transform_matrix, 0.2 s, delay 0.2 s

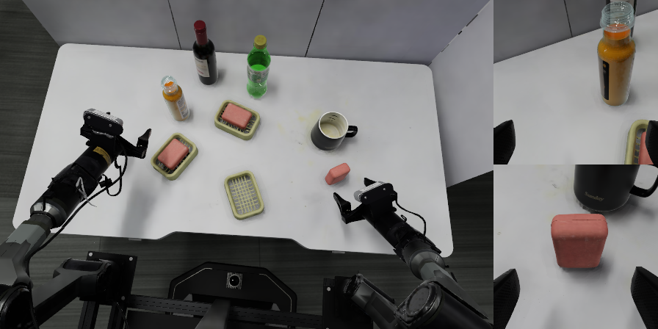R 254 -297 89, 67 38 -64, 49 -87 0, 84. L 348 276 176, 82 -12 -57, -26 -95 -17, 98. Camera 41 -29 921, 30 1 -95, 8 -100 1
right matrix: 0.552 0.490 0.674 0.254 0.315 -0.872 0.376 -0.297 0.772 0.005 -0.636 0.089; gripper: 0.084
left matrix: 0.516 -0.261 0.816 0.348 -0.286 -0.950 -0.123 0.276 0.807 -0.170 -0.565 0.176; gripper: 0.098

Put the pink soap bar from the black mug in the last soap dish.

right matrix: 0.543 0.511 0.667 0.273 0.321 -0.860 0.397 -0.291 0.776 -0.001 -0.630 0.076; gripper: 0.085
left matrix: 0.517 -0.261 0.815 0.348 -0.287 -0.950 -0.123 0.276 0.807 -0.170 -0.566 0.175; gripper: 0.099
